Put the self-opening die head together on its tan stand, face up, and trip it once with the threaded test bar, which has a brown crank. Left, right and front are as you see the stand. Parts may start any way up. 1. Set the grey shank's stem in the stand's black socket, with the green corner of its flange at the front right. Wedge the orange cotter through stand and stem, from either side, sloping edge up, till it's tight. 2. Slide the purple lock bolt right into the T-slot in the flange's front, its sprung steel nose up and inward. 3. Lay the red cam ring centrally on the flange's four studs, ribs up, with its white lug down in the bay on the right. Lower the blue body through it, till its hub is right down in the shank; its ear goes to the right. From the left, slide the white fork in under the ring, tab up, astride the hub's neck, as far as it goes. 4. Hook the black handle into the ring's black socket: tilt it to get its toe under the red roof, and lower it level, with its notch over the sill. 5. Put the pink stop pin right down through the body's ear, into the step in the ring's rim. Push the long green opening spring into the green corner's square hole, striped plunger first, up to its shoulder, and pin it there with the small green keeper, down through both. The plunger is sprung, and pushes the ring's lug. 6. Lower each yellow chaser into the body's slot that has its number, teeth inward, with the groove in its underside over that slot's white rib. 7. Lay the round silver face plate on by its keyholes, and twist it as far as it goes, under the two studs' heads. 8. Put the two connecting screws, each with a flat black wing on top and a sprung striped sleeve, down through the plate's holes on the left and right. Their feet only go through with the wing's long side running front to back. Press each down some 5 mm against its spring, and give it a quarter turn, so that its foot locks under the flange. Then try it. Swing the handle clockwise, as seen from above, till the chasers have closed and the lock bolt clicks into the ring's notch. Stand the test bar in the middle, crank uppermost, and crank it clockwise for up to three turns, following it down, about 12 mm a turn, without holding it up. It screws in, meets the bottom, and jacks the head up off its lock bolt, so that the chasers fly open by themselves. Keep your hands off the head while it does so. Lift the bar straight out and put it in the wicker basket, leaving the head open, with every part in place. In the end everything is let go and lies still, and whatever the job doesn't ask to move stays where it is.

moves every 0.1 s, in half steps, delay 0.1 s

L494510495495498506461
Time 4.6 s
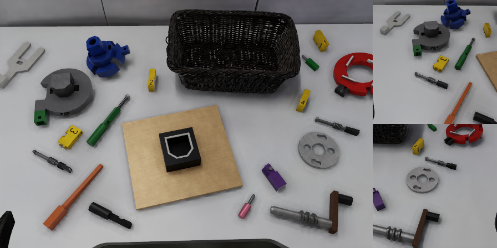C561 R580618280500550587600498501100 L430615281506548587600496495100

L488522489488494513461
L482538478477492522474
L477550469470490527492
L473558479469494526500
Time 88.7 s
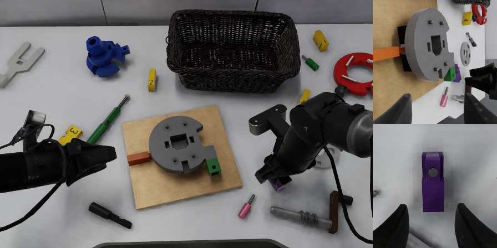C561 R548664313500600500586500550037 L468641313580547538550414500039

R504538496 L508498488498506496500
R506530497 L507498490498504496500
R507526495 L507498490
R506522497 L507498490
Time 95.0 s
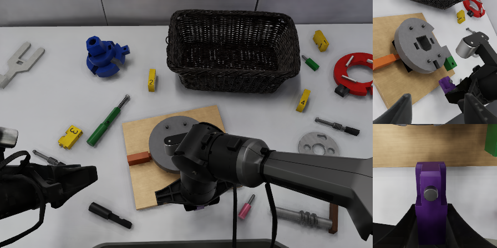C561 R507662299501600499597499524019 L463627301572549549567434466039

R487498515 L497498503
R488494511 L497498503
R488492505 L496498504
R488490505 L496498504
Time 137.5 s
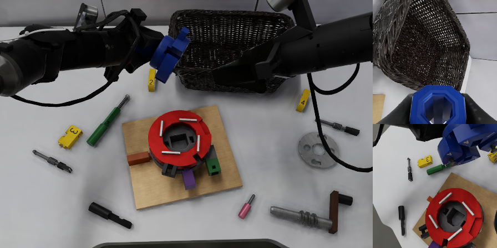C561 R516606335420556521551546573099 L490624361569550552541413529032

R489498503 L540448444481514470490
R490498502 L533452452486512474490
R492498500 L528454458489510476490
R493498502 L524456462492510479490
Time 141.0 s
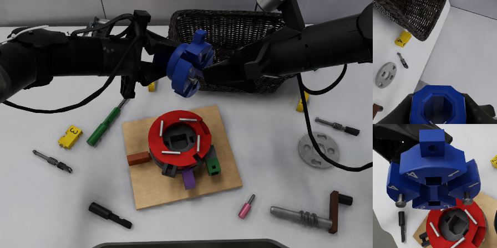C561 R512607336419555521550546573099 L498614347585539535525412540032

R471518511
R474514511501498501500
R472514510
R479512508
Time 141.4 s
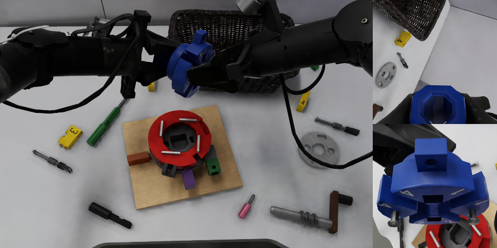C561 R507610338419555520549546574099 L498614347585539535525411539032

R483510507
R485508505
R485508505
R490506502
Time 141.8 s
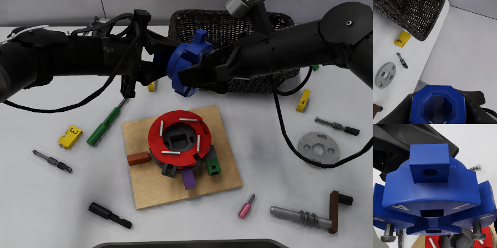C561 R504612339419555520549546574099 L499614347585539535525411539032

R492506503
R489506503
R489506503
R493504502
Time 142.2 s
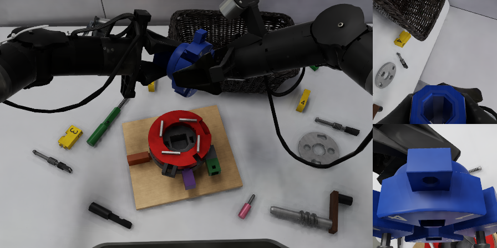C561 R502613339419555520549546574099 L499614347585539535525411539032

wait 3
R506496497
R508492494496500502500
R511488494
R512484489494500503500
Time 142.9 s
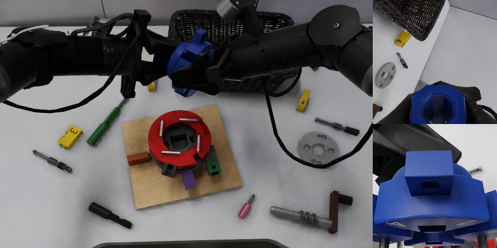C561 R502613339419555520549546574099 L499614347585539535525411539032

R511486491
R510488492
R507488493
R505490494
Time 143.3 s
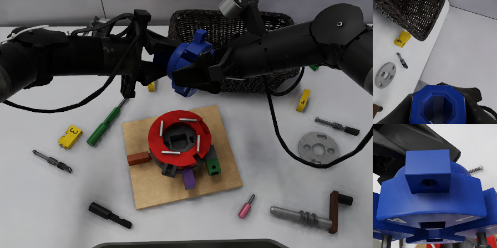C561 R503613339418554520549547573099 L499614347585539535525411539032

R505490494
R505490494
R505490494
R505490494
R505492494
R504494496
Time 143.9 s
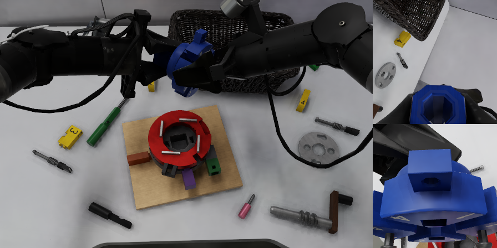C561 R503612339418554519549548573099 L499614347585539535525411539032

R501496496
hold
hold
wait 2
R500500497500500500460
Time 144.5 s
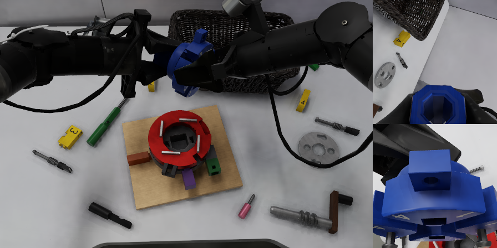C561 R503611339418554520549548572099 L499614347585539535525411539032

R500500497500500500460
R500500497500500500460 L497504503
R500500497500500500460 L496504502
R499500499500500500460 L496504502
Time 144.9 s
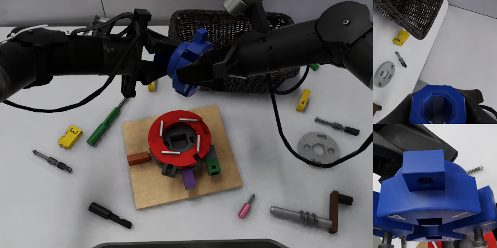C561 R504611339418554520549548572093 L499613347585539535524411539032

L499504501
hold
L500504500
L499504501
L499504501
L499504501
L499504501
L499504501
L499504501
L499504501
L499504501
L499504501
hold
L499502501499500501515
L500502500499500501515
L500502500499500501514
L499508499
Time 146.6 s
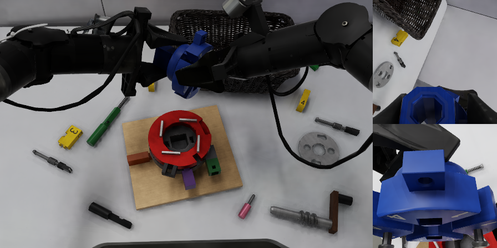C561 R504612338418554519549549572093 L499613347586538535524411539045

R503496503 L499508499
R503496503 L499508499
R503498503 L499508499
R503498503 L499508499
R503496503 L500508497
R503496503 L487504496
R503498503 L476500494
R503498503 L465494488
R503498503 L459492482
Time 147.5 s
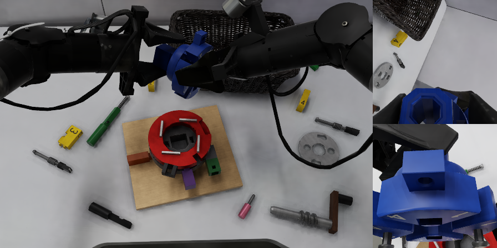C561 R504611338418554520549549572093 L496611347585538536524411539046

L447488469500500506500
L437486456502498507500
R503502503 L432492441505496512500
R502502504 L431500433507496517500
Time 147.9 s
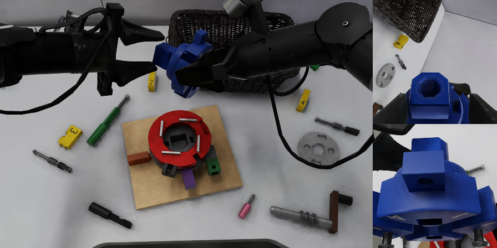C561 R504611338418554520549549572093 L487607343583539540524410537046

R502500504 L437508432505496518500
R502500504 L440520429507494519500
R502500504 L441526428508492521500
R502498504 L451528437507494519500
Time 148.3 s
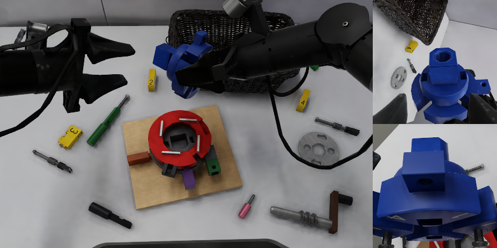C561 R504611338418554520549549572093 L477606332578542546530410532046

R500502503492504500490 L452532443508492521500
R499506501483506501490 L452536443507492522500
R494510497472512501490 L456538447507492522500
R491512498463516502490 L461538454507492519500
